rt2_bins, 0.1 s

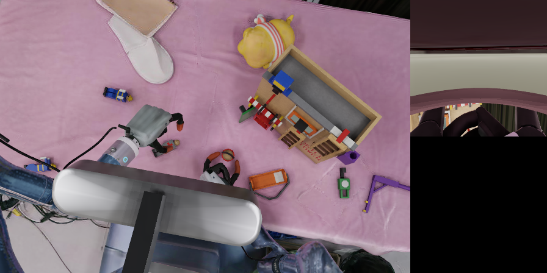R 375 -71 31, 94 -23 -26, 24 97 1, 48, tips 29 96 124, 23 136 141, 4 69 73, -14 77 67, -32 79 67. L 385 77 156, -9 -49 -87, 97 -24 4, 42, tips -17 90 123, -3 127 150, 7 71 81, 25 77 72, 45 80 77. Camera 228 -36 1111, 18 4 -98, 20 -98 0

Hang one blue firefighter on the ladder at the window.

0 129 128 127 128 128 128 122 128 128 128 128 128 128 128 128 128 128 128 128 128 128 128 128 128 128 128 128 128 129 128 128 128 128 128 128 128 128 128 128 128 128 128 128 128
